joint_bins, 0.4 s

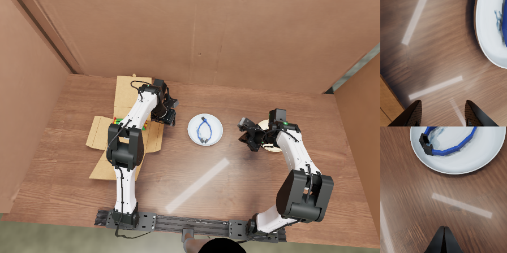R joints -6 102 74 -54 -36 -65, 362 -192 135, 21 53 -82, 88 -46 -8, 0. L joints -7 130 111 -71 18 11, 433 140 100, -3 -34 -94, -31 -89 33, 36. Camera 17 28 932, 44 2 -90, 8 -100 2

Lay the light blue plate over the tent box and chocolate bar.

128 128 128 128 128 128 0 117 133 129 146 134 70 91
